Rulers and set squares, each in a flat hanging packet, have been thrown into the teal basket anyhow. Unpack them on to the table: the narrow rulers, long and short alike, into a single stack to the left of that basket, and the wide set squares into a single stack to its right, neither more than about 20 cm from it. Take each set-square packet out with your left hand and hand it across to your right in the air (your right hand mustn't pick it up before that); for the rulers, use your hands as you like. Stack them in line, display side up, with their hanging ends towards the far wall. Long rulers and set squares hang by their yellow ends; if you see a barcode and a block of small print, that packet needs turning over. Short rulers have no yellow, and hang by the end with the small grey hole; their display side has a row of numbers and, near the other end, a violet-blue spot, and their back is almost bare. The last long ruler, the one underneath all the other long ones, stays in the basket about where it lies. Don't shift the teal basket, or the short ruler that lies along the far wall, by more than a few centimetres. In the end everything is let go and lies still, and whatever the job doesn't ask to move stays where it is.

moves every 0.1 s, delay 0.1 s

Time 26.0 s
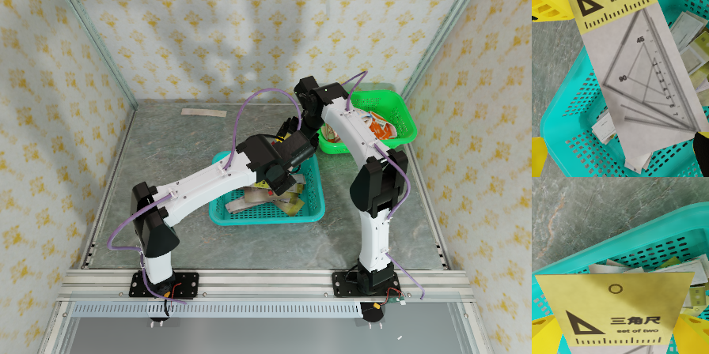C560 R522675376467594503586531460073 L505663352503584554562541433092

R543494473500485483500 L489490497492518500500
R544489467502484483500 L491494499491519499500
R539486468502487486500 L492495499493517499500
R537484468503487486500 L493495499493517498500
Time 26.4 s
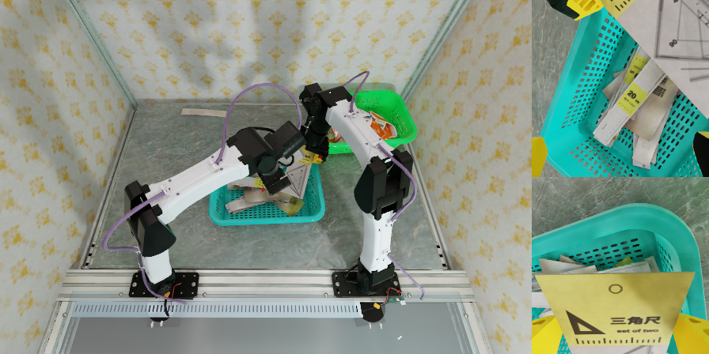C560 R532678370480598497594519473073 L504663353510589545549535420092

R533487470503488487500 L496495498494517498500
R531492469501488487500 L496495499494516497500
R526492475501490488500 L496494500495514497500
R523492480502491489500 L497494500495514497500
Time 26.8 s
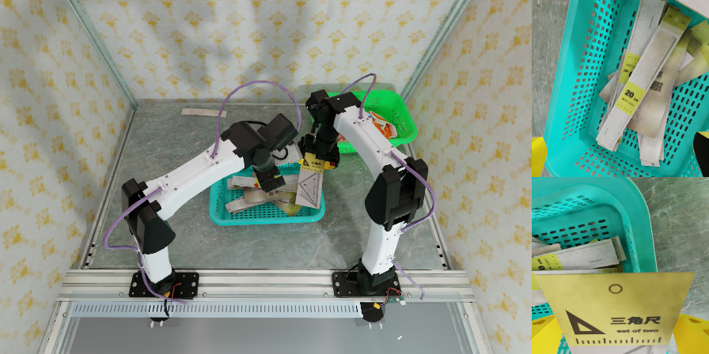C560 R539677362488599497598511483073 L503664354515591538537530412092

R522492483502492490500 L498495500495514497500
R521492484502492491500 L499495500495513497500
R519491486502493492500 L498496501495512498500
R517491488502494492500 L498499500494510499500
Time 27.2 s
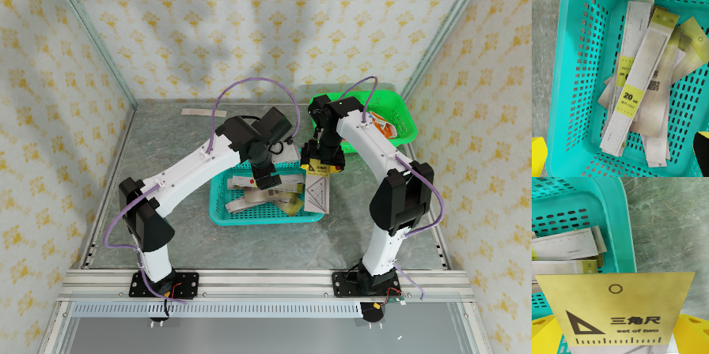C560 R543678358494600496599506489073 L503664354521592533527527407092

R515490491502495493500 L497503500491515500500
R512490492502496494500 L496508499488520501500
R511490493502497495500 L495508498486524501500
R510490492502498496500 L495507494485526501500
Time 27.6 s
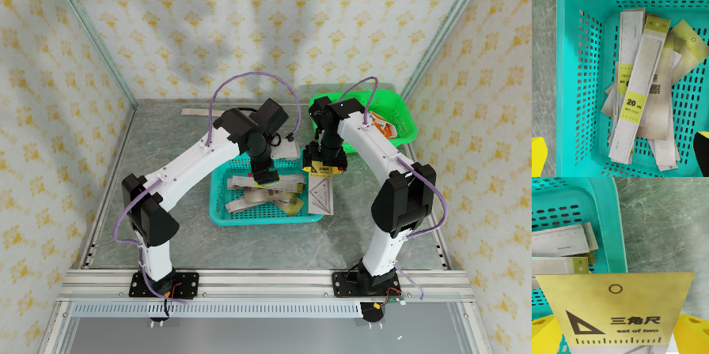C560 R544678358497600496600503492073 L504663357526593525514522404092

R510490493502498496500 L495505490486525501500
R509489493502498496500 L494505487486523501500
R508491495501498496500 L493504486488516501500
R506494495500499497500 L493504486490510501500
